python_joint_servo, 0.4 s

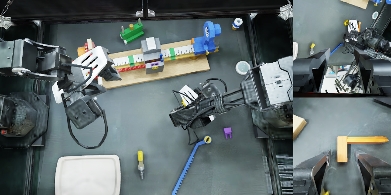R joints 4 29 23 -24 86 165, 67 -224 17, 47 -65 -60, -82 -57 -2, 42. L joints -1 -16 1 4 73 65, 16 94 351, 5 -51 -86, 38 -78 49, 43. Camera -171 13 885, 27 -1 -96, -3 -100 0
right.servo_j([0.078, 0.512, 0.398, -0.424, 1.496, 2.879])
right.gripper.move(0.042)
left.servo_j([-0.013, -0.277, 0.025, 0.073, 1.267, 1.131])
left.gripper.move(0.043)

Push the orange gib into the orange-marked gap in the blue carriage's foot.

right.servo_j([0.072, 0.520, 0.401, -0.427, 1.492, 2.883])
right.gripper.move(0.000)
left.gripper.move(0.044)
